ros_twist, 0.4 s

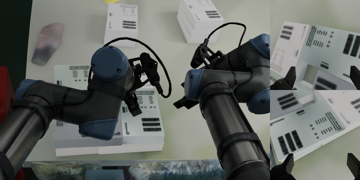R 772 -304 153, 25 53 -81, 90 -43 0, 87. L 756 -149 177, 52 -28 -81, -84 -35 -41, 88. Camera 6 0 924, 71 -15 -69, -11 -99 11

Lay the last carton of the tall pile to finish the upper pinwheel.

finished: true
